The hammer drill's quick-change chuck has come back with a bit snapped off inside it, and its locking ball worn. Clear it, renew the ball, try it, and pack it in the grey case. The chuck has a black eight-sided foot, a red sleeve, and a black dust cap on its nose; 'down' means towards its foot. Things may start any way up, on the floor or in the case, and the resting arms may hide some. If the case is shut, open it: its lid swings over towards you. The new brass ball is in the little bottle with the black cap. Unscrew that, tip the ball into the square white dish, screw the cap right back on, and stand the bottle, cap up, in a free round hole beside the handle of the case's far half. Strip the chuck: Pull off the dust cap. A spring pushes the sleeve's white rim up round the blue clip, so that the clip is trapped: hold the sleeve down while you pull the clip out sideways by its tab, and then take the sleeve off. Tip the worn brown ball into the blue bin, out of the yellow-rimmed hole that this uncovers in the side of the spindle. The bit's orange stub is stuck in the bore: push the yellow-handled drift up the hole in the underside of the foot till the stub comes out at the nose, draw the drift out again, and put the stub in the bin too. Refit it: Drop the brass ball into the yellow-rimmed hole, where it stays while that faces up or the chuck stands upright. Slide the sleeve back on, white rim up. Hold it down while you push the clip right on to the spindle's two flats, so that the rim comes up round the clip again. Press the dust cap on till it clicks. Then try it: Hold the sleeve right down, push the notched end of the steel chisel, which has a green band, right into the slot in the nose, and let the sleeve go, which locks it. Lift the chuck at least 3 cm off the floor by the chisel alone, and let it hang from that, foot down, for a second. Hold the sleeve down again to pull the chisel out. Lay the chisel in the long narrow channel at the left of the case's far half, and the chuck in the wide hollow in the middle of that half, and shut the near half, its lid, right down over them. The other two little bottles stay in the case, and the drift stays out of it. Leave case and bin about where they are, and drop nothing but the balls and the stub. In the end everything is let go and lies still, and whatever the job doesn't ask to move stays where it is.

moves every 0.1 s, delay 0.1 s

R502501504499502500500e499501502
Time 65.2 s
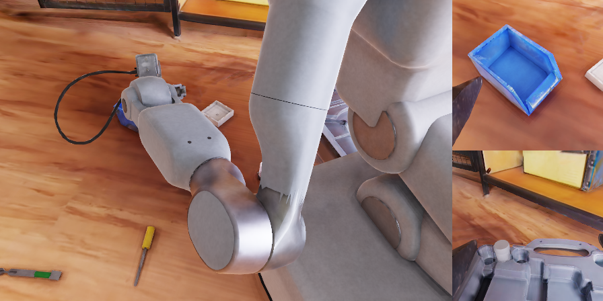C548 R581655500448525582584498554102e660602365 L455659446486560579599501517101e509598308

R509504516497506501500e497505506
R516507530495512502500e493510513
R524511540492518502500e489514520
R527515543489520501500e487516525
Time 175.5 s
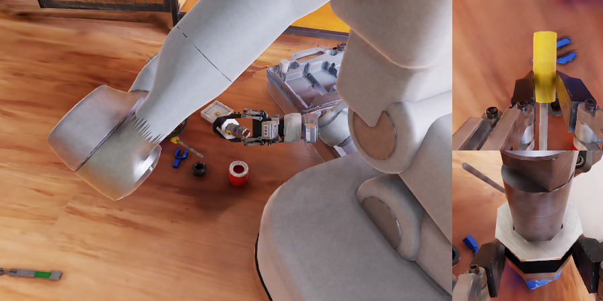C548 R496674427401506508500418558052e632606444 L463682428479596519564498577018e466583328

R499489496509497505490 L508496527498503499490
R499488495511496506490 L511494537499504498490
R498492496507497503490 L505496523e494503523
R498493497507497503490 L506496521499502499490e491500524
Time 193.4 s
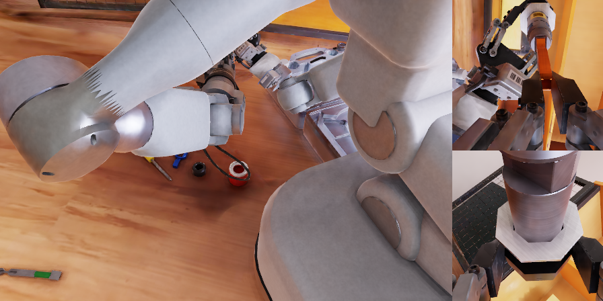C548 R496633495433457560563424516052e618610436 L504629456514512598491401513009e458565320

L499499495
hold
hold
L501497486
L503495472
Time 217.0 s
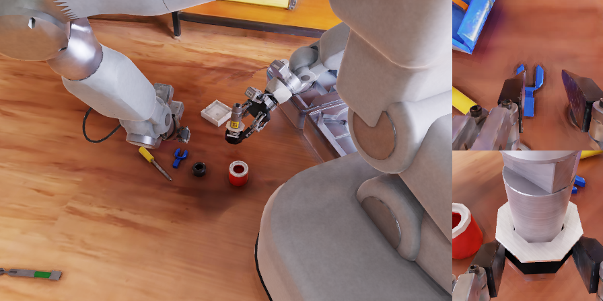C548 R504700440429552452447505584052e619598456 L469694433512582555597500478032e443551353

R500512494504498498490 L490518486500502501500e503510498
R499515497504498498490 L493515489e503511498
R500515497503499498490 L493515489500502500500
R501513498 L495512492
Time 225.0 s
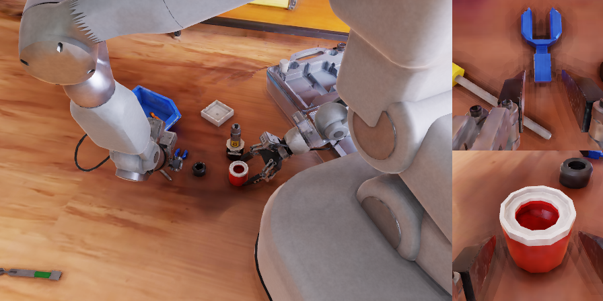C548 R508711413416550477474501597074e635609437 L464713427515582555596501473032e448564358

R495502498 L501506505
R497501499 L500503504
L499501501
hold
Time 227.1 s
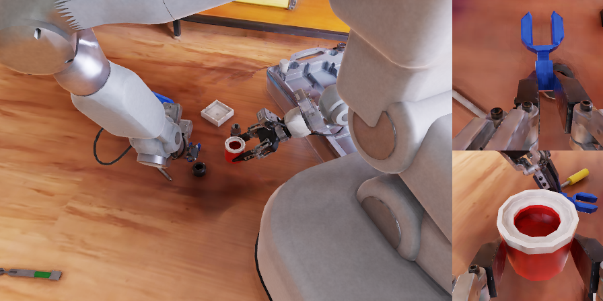C548 R503686416412548491490499599052e647606440 L478700422514585552598495481014e445554351

R495474519499511501490 L534487485500499500490e502498485
R499479527500511501490 L532486489502498501490
R502484531500511501490e511501491 L531487490
R501488519500507500490e507502491 L523491493
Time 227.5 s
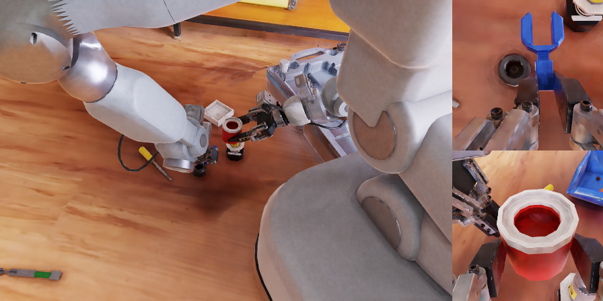C548 R502677425412546506506500600052e650606437 L490695416511585552599497484014e445554346

R503496515500506499490 L518493496502500501490
R504501514500506499490 L516494496
R506505513500505498490 L521495495501500500490
R505504511500504498490 L516495498
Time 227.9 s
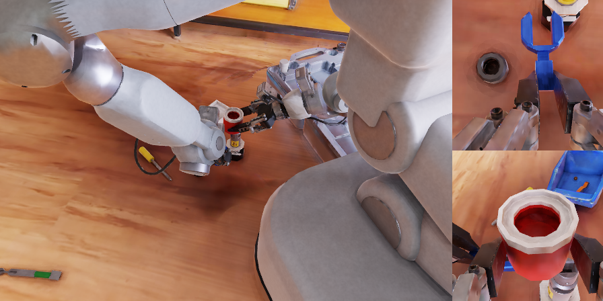C548 R503675431413547513515500599052e652606435 L496693414510584554599499484014e445555346

R504503511500504499490 L514495499502501500490
R503502508500503499490 L511496500
R503503507500503499490 L510497499
R503502508 L510496500501500501490
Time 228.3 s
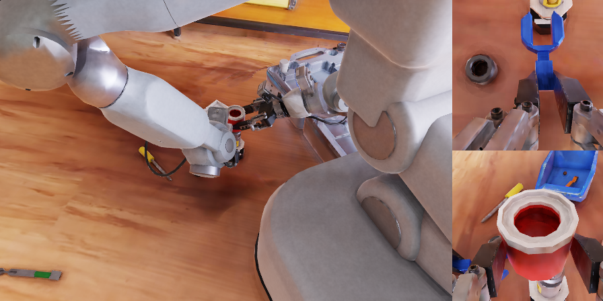C548 R504676435414549517520500598052e653606434 L500692413509583555599499484014e446556346

R503502507500502499490 L510496499
R502502507500502499490 L511497498
R502501504 L506498499
R501501502 L503498501
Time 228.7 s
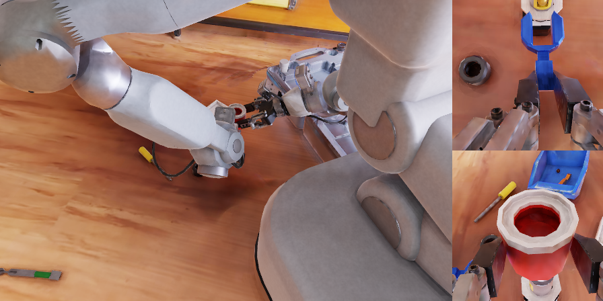C548 R505677437415550519522500597052e653606434 L503691413508583555599501485014e446557347

L502498501
L502498501
L501498501
L501498501
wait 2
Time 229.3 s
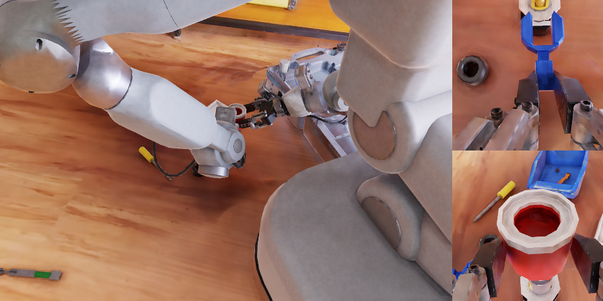C548 R505677437415550519522500597052e653606434 L503691413509583555599500484014e446557347

hold
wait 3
R500503500
R500506501500501501490
R499513500
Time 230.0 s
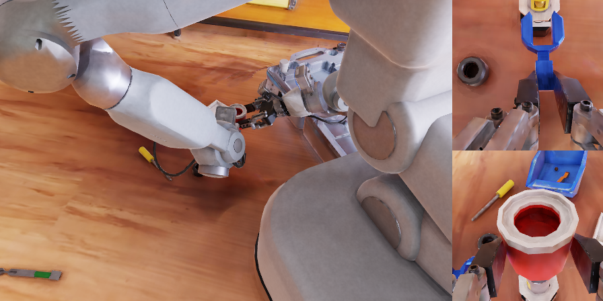C548 R505678438415549520523500597052e652607433 L503691413509583556599500484014e446557346

R499519499
R500523498
R500524497
R500526496
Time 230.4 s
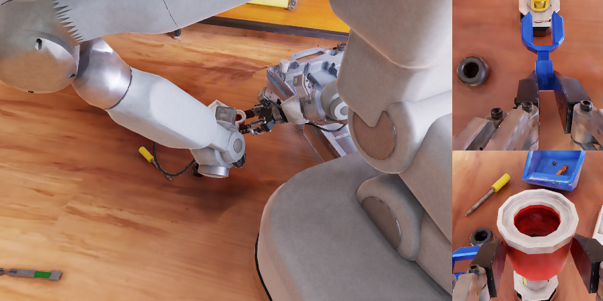C548 R505686438415549521524500597052e649608432 L503691413509583556599500484014e446557346

R501528498
R502529498
R501528498
R501527497
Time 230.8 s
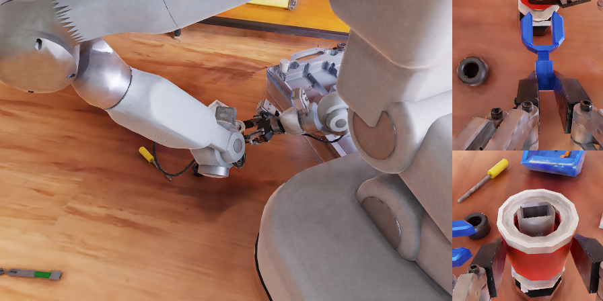C548 R505697438415549521524500597052e645610429 L503691413509583556599500484014e446557346

R500523497
R501519497
R502513497 L501500505
R503508497 L502501509
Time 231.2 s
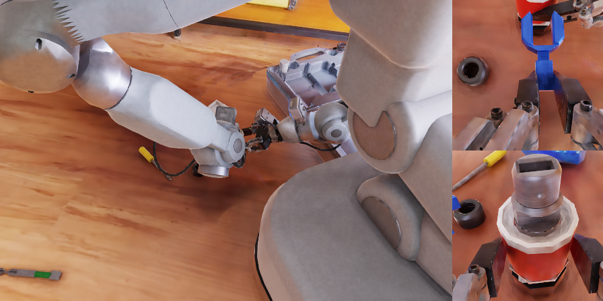C548 R504702438415548521524500597052e641612428 L503691413508583555599501484014e446557347

R503505497 L503501511
R503505497 L501501510501501500490
R503505497 L500502509
R503504497 L500502509
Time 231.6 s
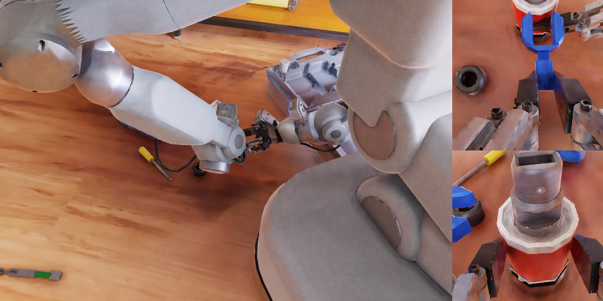C548 R504703438415548521524500597052e641612428 L504691416509582556599501483014e446558348

R503504497 L501501510
R503504497 L500501507
R503504497 L500501504
R503504497 L499502501
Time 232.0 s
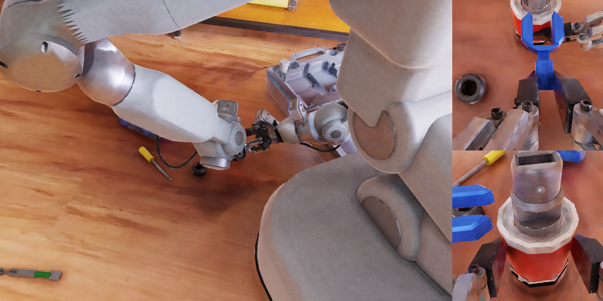C548 R504703438415548521524500597052e641612428 L505691419509582556599501483014e446559349

R503504497
R502503498
R502503498
R502502499
R502502499
R502502499
R502502499
R502502499
R501502499
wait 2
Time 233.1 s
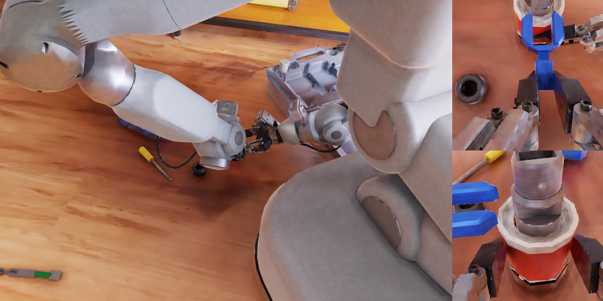C548 R505703438415548520524500597052e641612428 L504692419509582556599501483014e446559350

hold
L501500503
L501500506501498499490
L501499510
L500500510
L500500512
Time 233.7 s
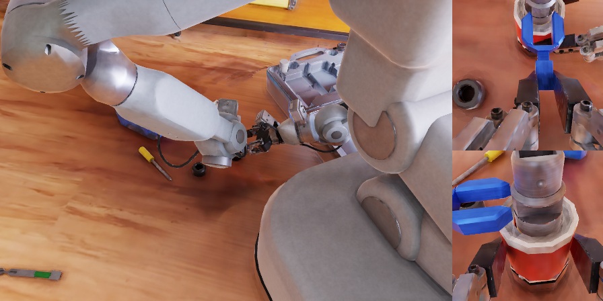C548 R505704438415549520524500597052e641612428 L505692422509582557599499485014e447561351

L500500512
L500499512
L500499511
L500499510
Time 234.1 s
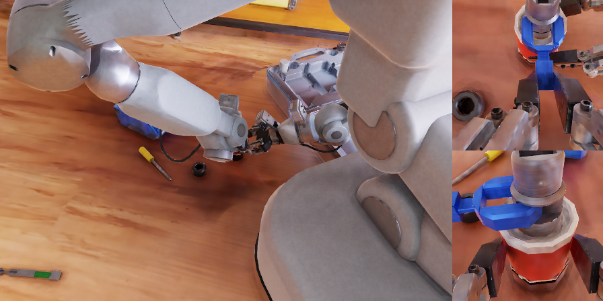C548 R505704438415549520524500597052e641612428 L506692425509582557599500485014e447562352

L501499509
L501499509
L500499510
L500499508
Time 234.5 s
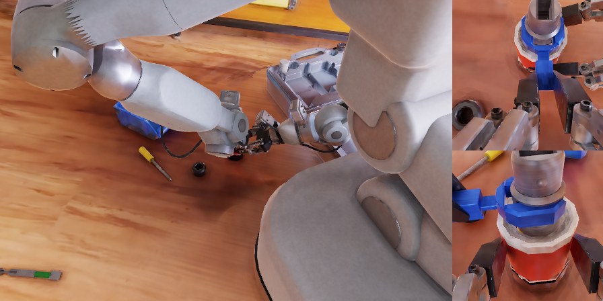C548 R505704438415549520524500597052e641612428 L506692428509582557599500485014e447562354

L500499505
L499499504
L499498504
L499498504
L499498504
L499498504
L499498504
L499498504
L499498504
L499498504
L499498504
L500498504
L499498504
L499498504501501501514
L499498504501501501514
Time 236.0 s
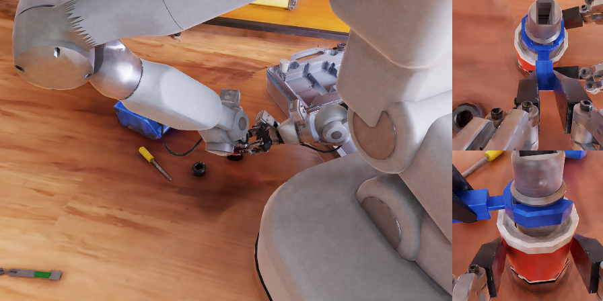C548 R505704438415549520524500597052e641612428 L506692429509582556599500485014e447563354

L500499503501500500511
hold
hold
hold
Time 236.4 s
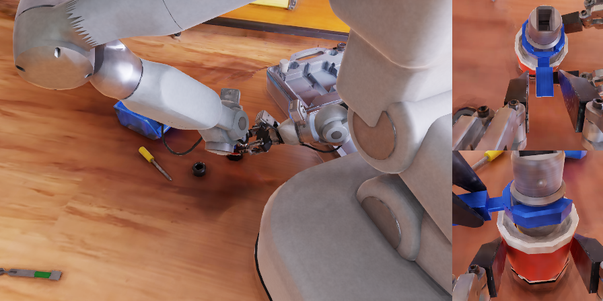C548 R505704438415549520524500597052e641612428 L506692430509582557599500485026e447563354

hold
R500497500
R500494500
R500492501 L498487492
R500491501 L497475483
R499493501 L486485479498503501500
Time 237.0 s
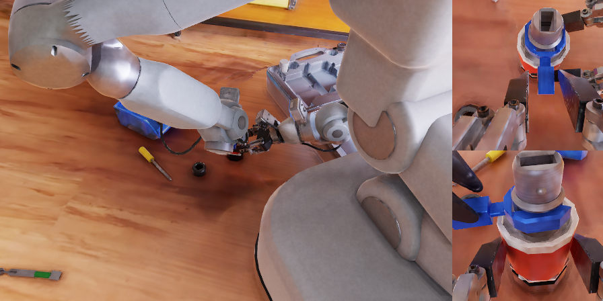C548 R505702437415549520523500597052e642612428 L505689428509582557599500485026e446560353

R499495502 L478501480496507500500
R499497502 L468509483496507501500
R498497502 L463515488497507502500
R498497502 L466520492497508502500
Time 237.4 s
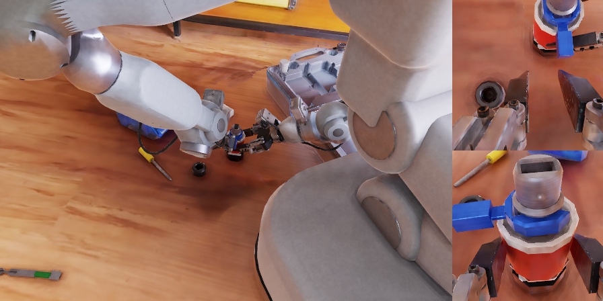C548 R505702437415549520523500597052e643611428 L498689421514584552597499476026e445553347

R499497502 L466521495497507503500
R499497502 L476514497498504502500e501503497
R498497502 L483512498499503501500e502504497
R498497502 L485512497500503501500
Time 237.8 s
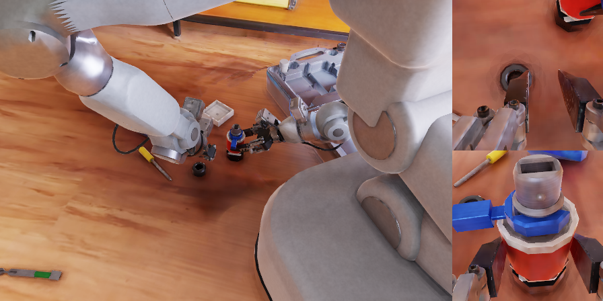C548 R505702437415549520523500597052e643611428 L488695419517586548594499467026e445553347

R499497502 L484512496500504502500
R498497502 L489510497499503501500
R498497502 L491508497499502501500
R499497502 L493506499
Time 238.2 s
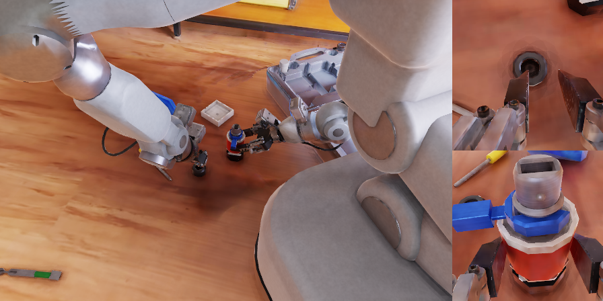C548 R505702437415549520523500597052e643611428 L483700418518586547593501463026e445554347

R499497502 L494505498500502500500
R498497502 L495505498500503500500
R498497502 L493506498
R499497502 L494505499499502501500
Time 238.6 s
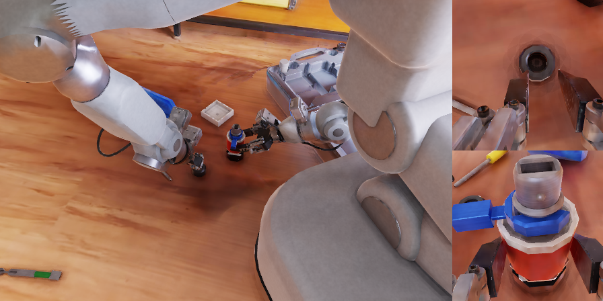C548 R505702437415549520523500597052e643611428 L480702418519586547592501461026e445555348

R499497502 L496503498
R498497502
R498497502
R499497502
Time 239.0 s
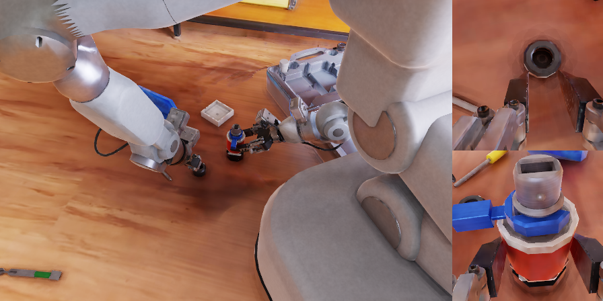C548 R505702437415549520523500597052e643611428 L479703417519587546591501459026e445556349

R499497502
R498497502
R498497502
R498497502
R499497502
R498497502
R498497502
R499497502
R499497502
R499497502 L502509505500500499535
R498497502 L504516508500500499535
R498497502 L505517509500500500524
R499497502 L501509505500500500507
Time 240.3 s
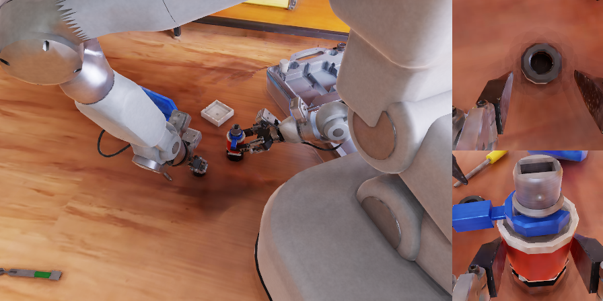C548 R505702437415549520523500597052e643611428 L480707419520587545591501459056e446558351

R499497502 L500507504
R499497502 L501508505
R499498502 L503508505
R499498502 L502507505
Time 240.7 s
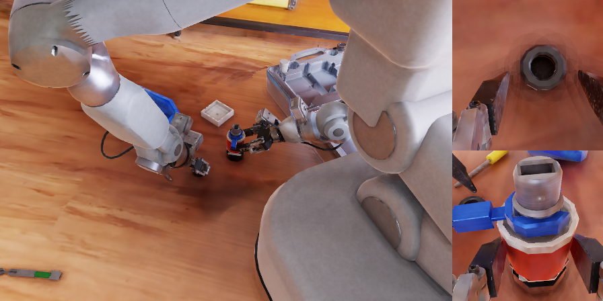C548 R505701437415549520523500597052e643611428 L481710421520587545591500458060e447562354

R499498502 L501507504
R499498502 L502506505
R499498502 L501506505
R499499502 L500504503
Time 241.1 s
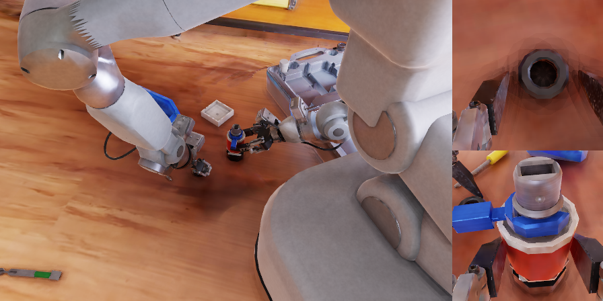C548 R505701437415549520523500597052e643611428 L482713422520587545591501458060e448564356

R499499502 L500502502
R499499501 L500500501
R499499501 L502500501
R499499502 L502499501
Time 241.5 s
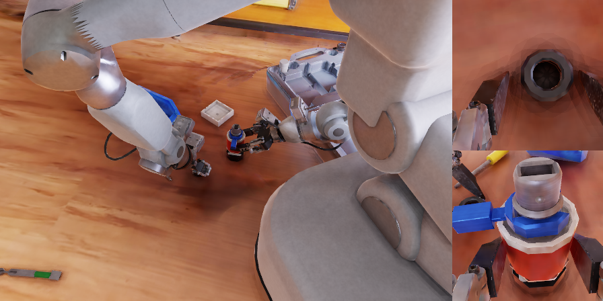C548 R505701437415549520523500597052e643611428 L481714423520587545591501459060e448565356

R499499502 L502499501
R499499501 L501499501
R499499501 L501499501
R499499502 L501499501
R499499502 L501499501
R499499501 L502499501
R499499501 L501500501
R499499502
R499499502
R499499501
R499499501 L501500500500500500460
R499499502 L501500500500500500460
R499499502 L501500500500500500460
R499499501 L500500500500500500462
